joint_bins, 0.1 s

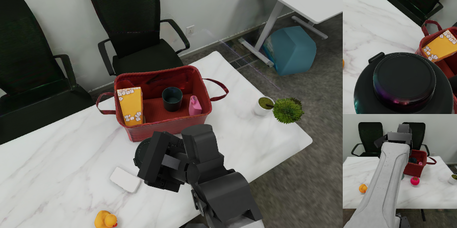R joints -32 66 79 -62 -29 -48, 259 -98 268, 74 11 -66, 35 -91 24, 68. Camera 158 5 775, 33 -39 -86, -76 -65 0

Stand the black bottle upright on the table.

126 118 111 138 120 135 99
